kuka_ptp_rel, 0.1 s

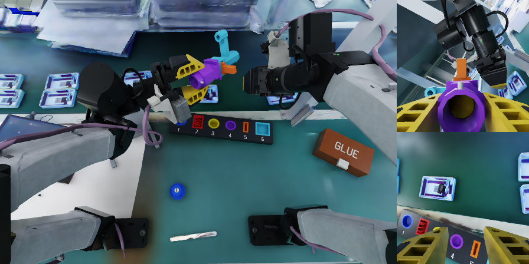R joints 5 81 59 -34 -13 5, 355 -158 157, 53 28 -80, 14 -96 -24, 37. L joints -18 83 32 64 56 52, 292 -9 265, 26 -96 12, -42 -22 -88, 38. Camera 22 2 590, 41 -1 -91, -2 -100 0

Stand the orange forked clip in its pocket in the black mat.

R: PTP_REL {A1 -0.85, A2 -2.59, A3 -2.17, A4 2.24, A5 -2.45, A6 -1.01}
R: GRIP(38.0)
L: PTP_REL {A1 -0.04, A2 0.03, A3 0.04, A4 0.02, A5 -0.16, A6 0.05}
L: GRIP(19.9)
